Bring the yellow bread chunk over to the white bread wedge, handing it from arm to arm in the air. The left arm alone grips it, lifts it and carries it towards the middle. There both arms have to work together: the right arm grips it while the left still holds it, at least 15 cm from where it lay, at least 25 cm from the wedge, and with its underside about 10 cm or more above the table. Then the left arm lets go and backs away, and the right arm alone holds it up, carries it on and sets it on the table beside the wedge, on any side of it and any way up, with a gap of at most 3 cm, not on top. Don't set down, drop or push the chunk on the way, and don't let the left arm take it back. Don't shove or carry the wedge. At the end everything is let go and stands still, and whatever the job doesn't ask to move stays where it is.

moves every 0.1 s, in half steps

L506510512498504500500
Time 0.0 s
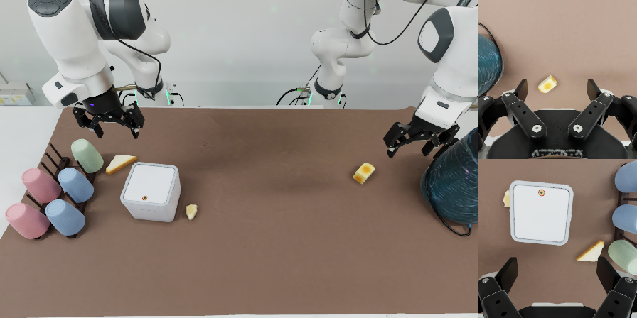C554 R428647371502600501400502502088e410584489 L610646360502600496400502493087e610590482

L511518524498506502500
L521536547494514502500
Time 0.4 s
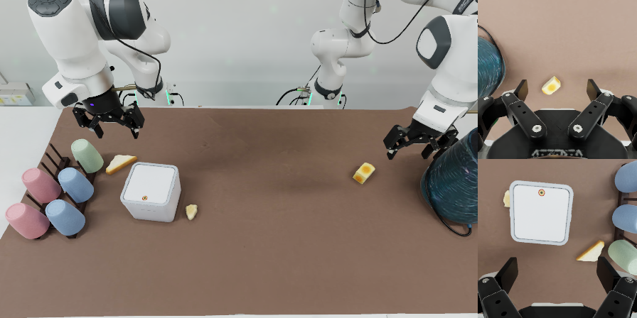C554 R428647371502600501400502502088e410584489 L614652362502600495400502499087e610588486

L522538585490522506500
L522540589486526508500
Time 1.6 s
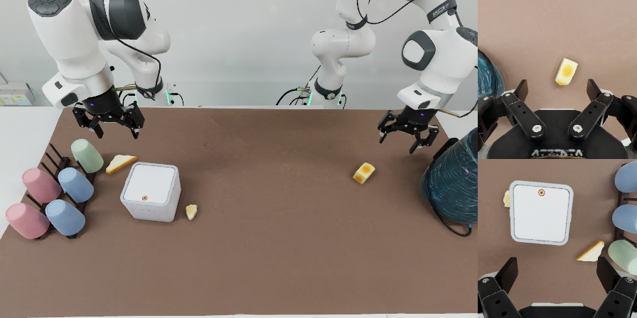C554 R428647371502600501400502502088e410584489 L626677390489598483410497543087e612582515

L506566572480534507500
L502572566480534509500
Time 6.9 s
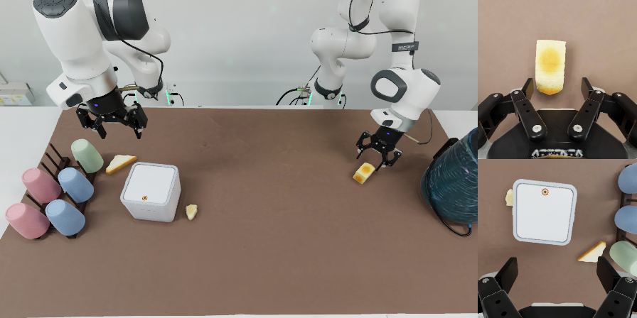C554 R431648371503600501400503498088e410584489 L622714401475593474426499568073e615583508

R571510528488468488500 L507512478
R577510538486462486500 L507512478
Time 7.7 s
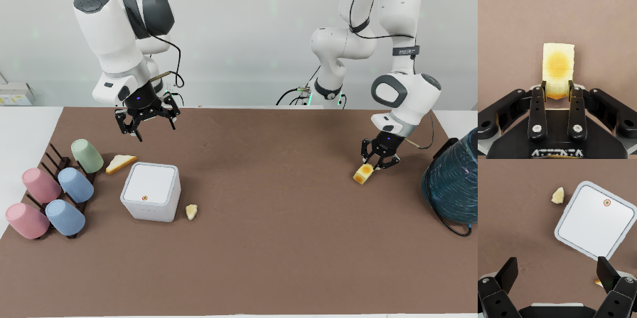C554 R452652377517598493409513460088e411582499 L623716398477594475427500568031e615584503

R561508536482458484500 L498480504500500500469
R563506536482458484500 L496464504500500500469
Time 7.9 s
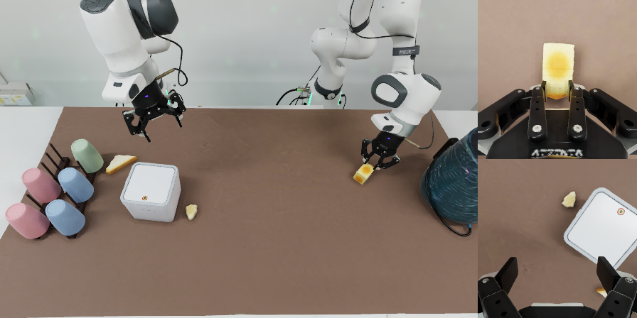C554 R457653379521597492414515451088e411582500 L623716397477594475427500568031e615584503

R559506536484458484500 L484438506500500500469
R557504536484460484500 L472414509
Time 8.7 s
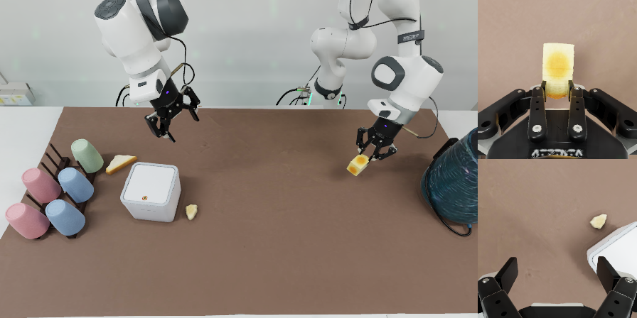C554 R469655384533594491434517427088e410582504 L611698395474593475431500572031e615583515

R531498521490478488500 L441446524504512496490
R535498523488474488500 L429444524504514496490
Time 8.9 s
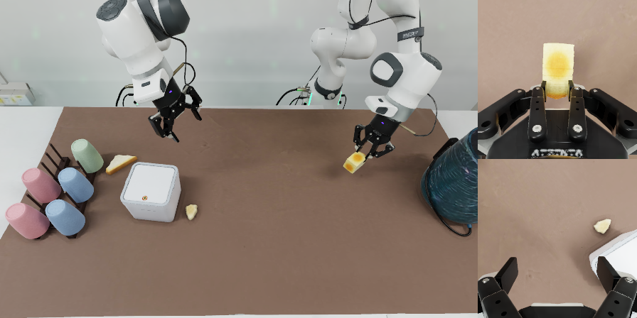C554 R472656385536593492438517423088e410582504 L607696395472593476433500575031e615583517

R528498519490480490500 L443454522504510496490
R527498521490480490500 L437454522504512496490
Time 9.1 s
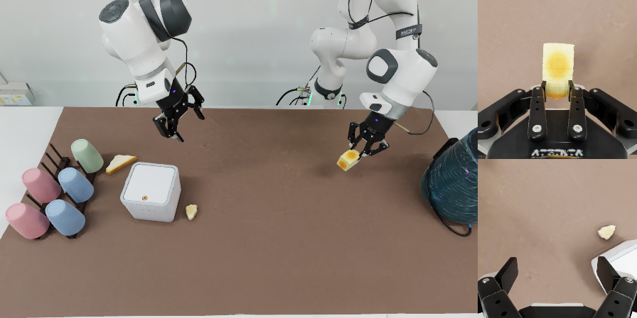C554 R474656386537592492443517420088e410582504 L601693395471593477436500577031e614583518

R529498521490478488500 L435456524504514494490
R535498521488476486500 L423454524504518494490
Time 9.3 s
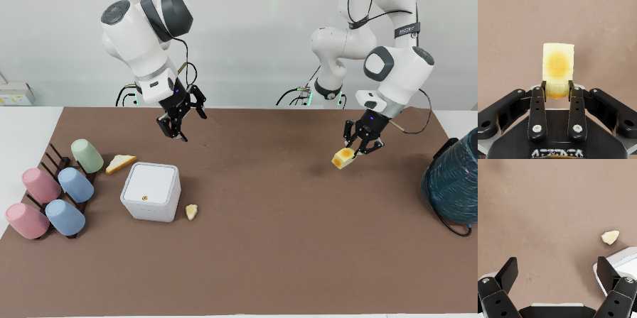C554 R476657386540592493447516416088e410582504 L596690395470593478440500580031e614583519

R526498519490480488500 L441462524504514494490
R528498519490480490500 L439464522504514494490
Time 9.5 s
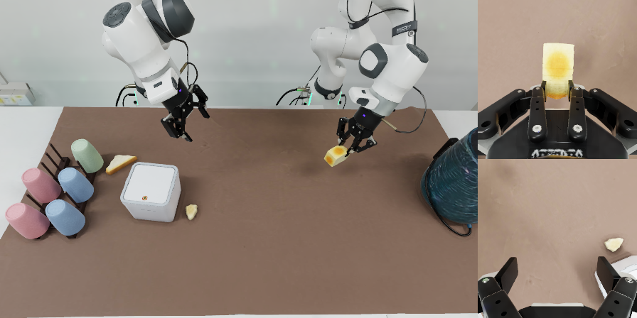C554 R478657387542591494452516414088e410582504 L590688395469593479444500583031e614583519

R530498519490478488500 L437466524504516494490
R536498519488476488500 L425464524504518494490
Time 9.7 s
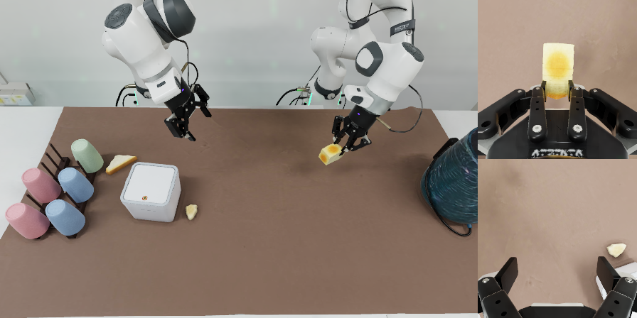C554 R481657388544590495457515411088e411582504 L584687396468593481447500585031e614583519

R528498515490482490500 L443470522504514494490
R530500515490480490500 L441472520504514494490
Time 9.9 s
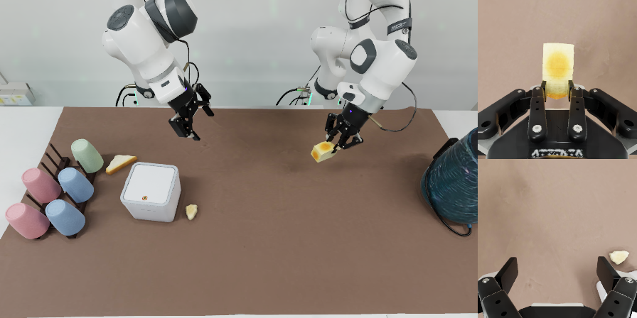C554 R483657389545589495462514409088e411582504 L578685396467593482452500588031e613583519

R534502515490478488500 L437474518504516494490
R540504515488476486500 L425474518504520494490
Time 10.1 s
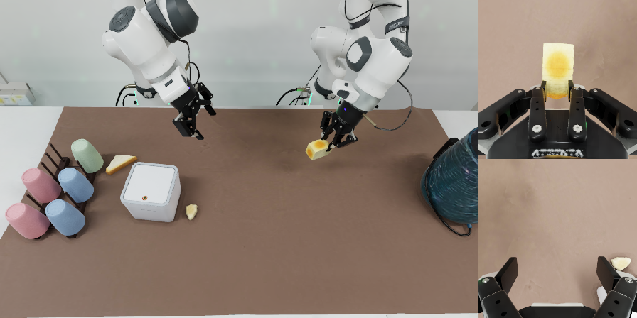C554 R485657391547588496467514406088e411582504 L573683397466593484456500590031e613583519

R532504511490482488500 L442480514504516494490
R534506509490480490500 L438484510504516494490
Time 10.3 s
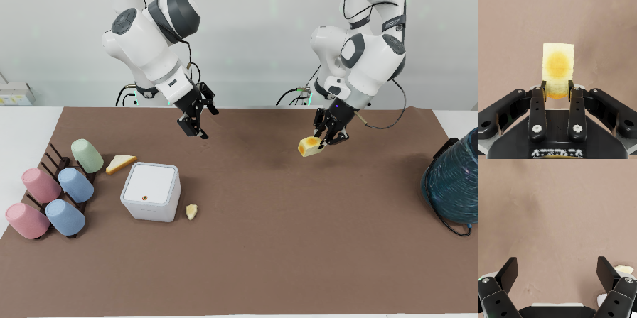C554 R487658392549587497472512405088e411582504 L567681398466593485460500592031e613583519

R538506509490478490500 L434488508504516494490
R544506509490476488500 L422486508504520494490
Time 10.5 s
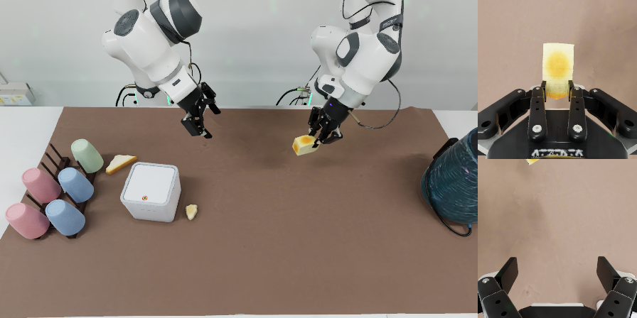C554 R490658393551586498478511403088e411582504 L562680398465593486464501593031e612582517

R536506505492482490500 L440490506504516494490
R538508505492480488500 L436490504504516494490
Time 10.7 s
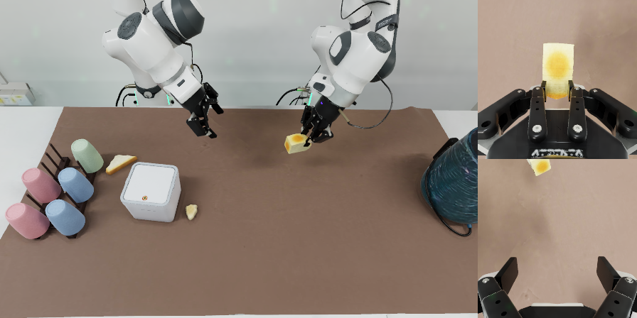C554 R492659394552585499483510402088e411582503 L556679398465593488469501595031e611582516

R542508505490478488500 L432490504504516494490
R550508507490476486500 L420490506504518494490
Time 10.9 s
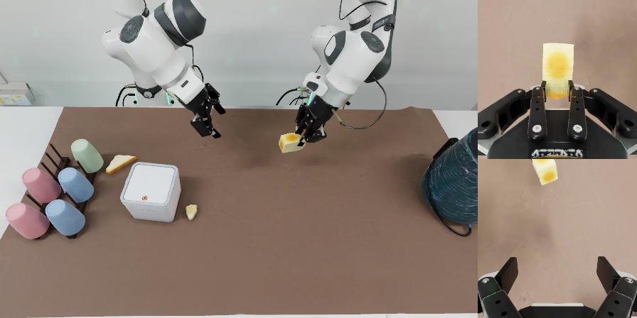C554 R495660395554584501488509401088e412582502 L551678398465593489473501596031e610582514

R540506503492482490500 L438492506504514494490
R544506503492480490500 L436492504504514494490
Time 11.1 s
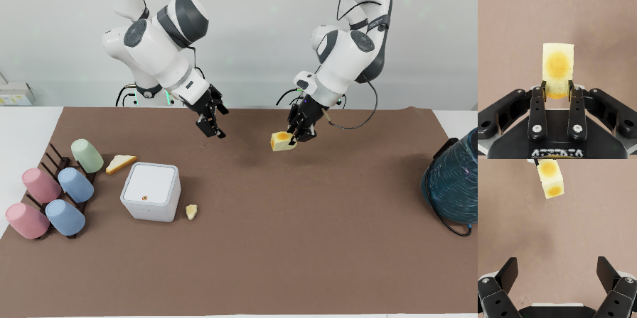C554 R497661396555583503493508401088e412582501 L544677398465593490477501597031e608583512

R546504501492480490500 L440494504506512496490
R550502501490480488500 L442492504504512496490
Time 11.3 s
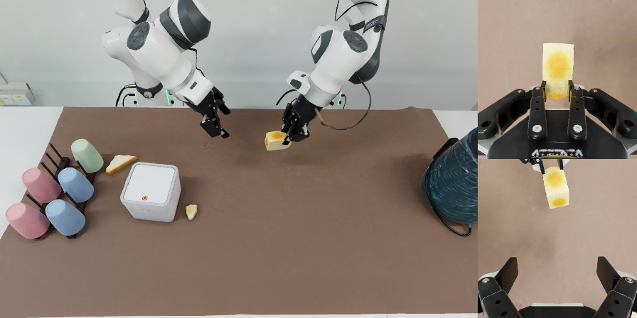C554 R499661397556583504498506400088e413582501 L539677398464593492481501598031e607583510

R550500497492482488500 L446492505504510496490
R546500495492484490500 L454494505504508496490
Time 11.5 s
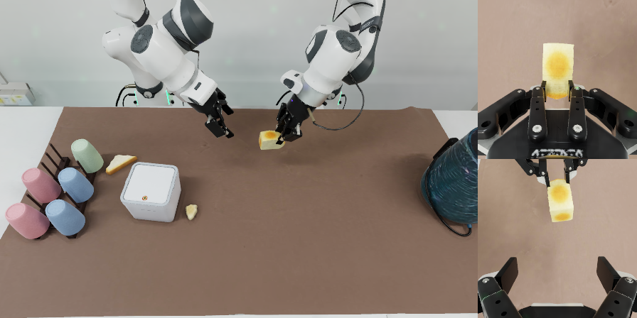C554 R502662398558582505503505400088e413582500 L535676398464593493484502599031e606583508

R542500495494488492500 L464496505506506496490
R536498493494490492500 L472496505506504494490
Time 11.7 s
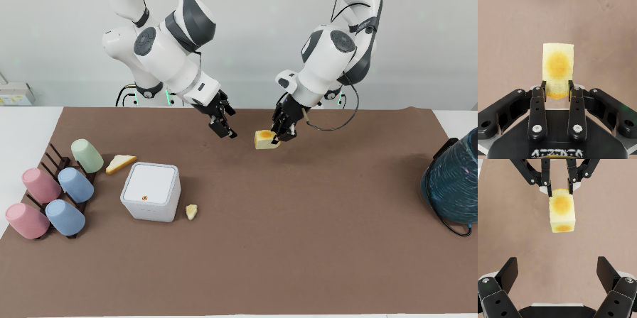C554 R504663398558581506505504400088e414583499 L531676398464593494486501599031e605583507

R534496493494492492500 L480496505504502494490
R532496493494492492500 L484496506504502496490
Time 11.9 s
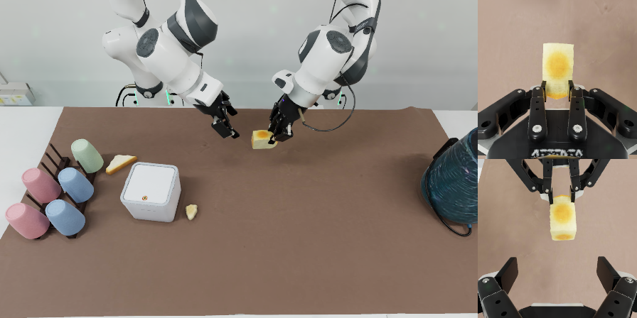C554 R505663398558581507507503400088e414583498 L529676398464593494487501599031e604583505

R530496493496492492500 L486496508504500494490
R528496493496494492500 L490496508504500494490
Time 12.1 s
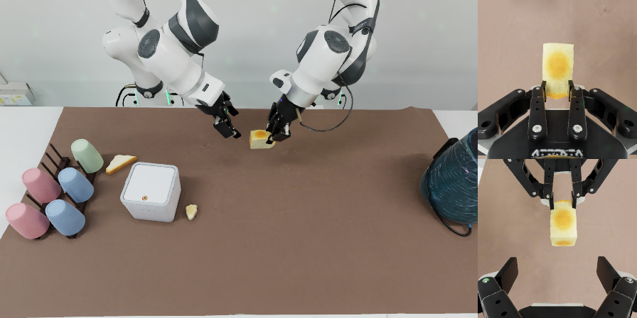C554 R506663398559581507509503400088e414583498 L528676398464593494488501599031e604583505

R528496493496494492500 L490496508504500494490
R528496493496494492500 L492498506504500494490
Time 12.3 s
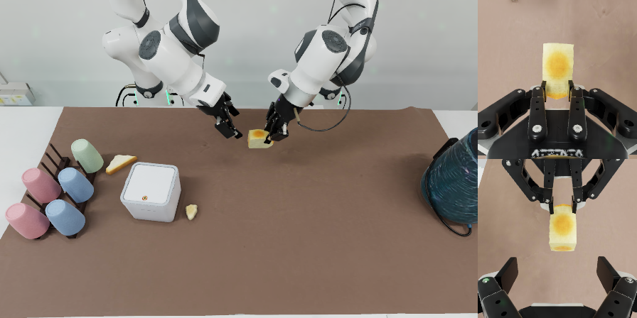C554 R507663398559580508510502401088e415583497 L526676398464593495489501599031e603584504

R526496493496496494500 L498498506504498494490
R522494491496496494500 L502498506504498494490
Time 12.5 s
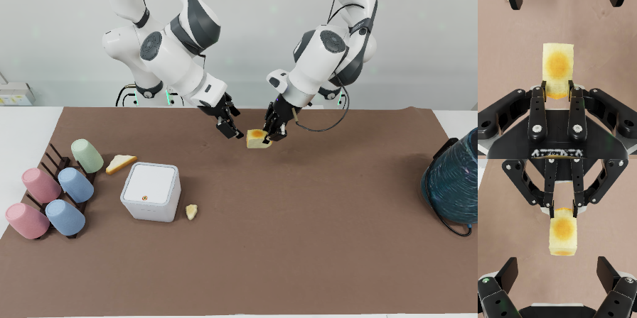C554 R508664398559580508510502401088e415583497 L525676398464593495490501599031e603584504

R518494490496498494500 L506498506504496494490
R516492490498498494500 L508498506504496494490
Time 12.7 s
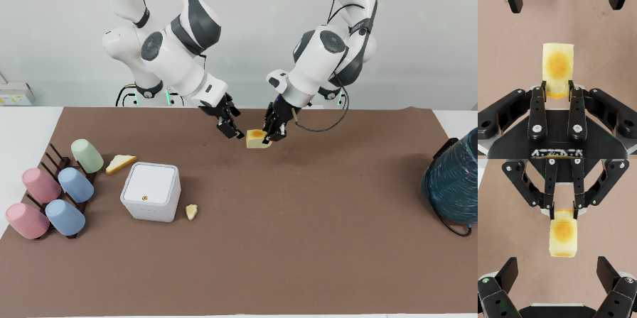C554 R508664398559580508511502401088e415583497 L525676398464593495490502599031e603584504

R516492492498498494500 L508498508504496494490
R516492492498498494500 L508498508504496494490
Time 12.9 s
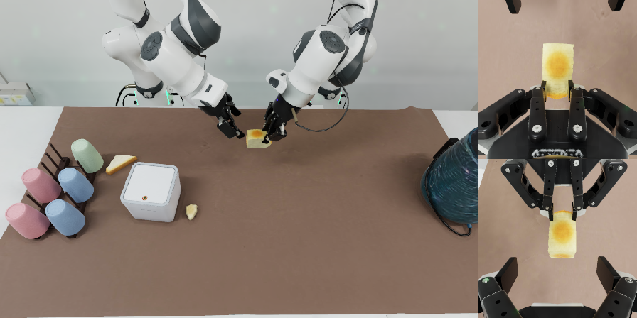C554 R509663398560580508511502401088e415583496 L525676398464593495489501599031e603584504

R514496492 L508498506504498494490
R508498494 L510500502
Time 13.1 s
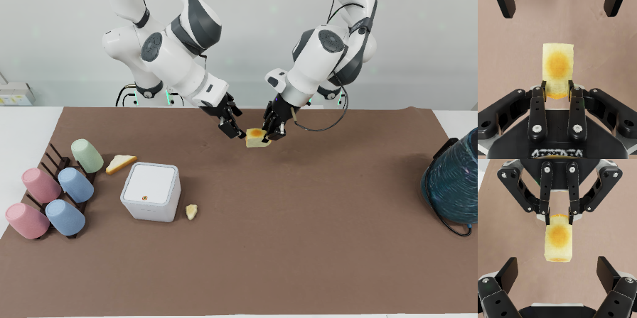C554 R510663398561579508511501401088e415583496 L525676399464593496489499599031e603584504

R504500496 L510500498
L510500496
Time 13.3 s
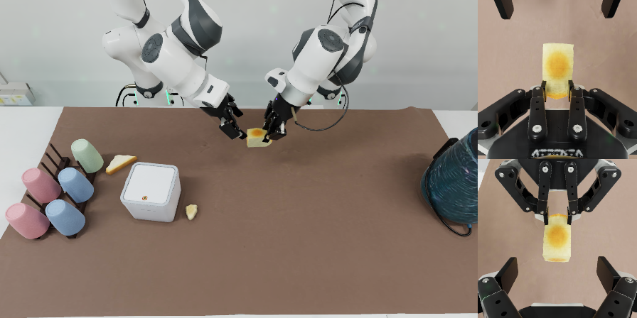C554 R510663397561579508512501401088e416583495 L526675399466594497488499599031e603584504

L506502498
hold
